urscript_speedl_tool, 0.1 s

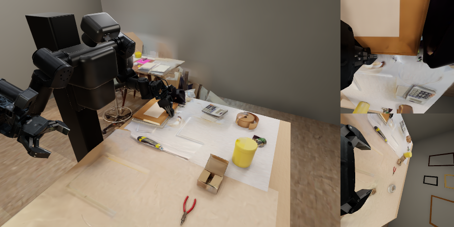R -343 438 484, 82 57 -6, -6 -2 -100, 107. L 11 697 1056, 42 89 -19, 81 -46 -35, 0. Camera 720, 0 55 84, 100 0 0

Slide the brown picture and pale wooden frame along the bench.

speedl(in_tool([0.000, 0.000, 0.000, 0.00, 0.00, 0.00]), a=5) # right
rq_move(0) # right
speedl(in_tool([-0.011, -0.112, -0.056, 0.00, 0.00, 0.00]), a=5) # left
rq_move(255) # left
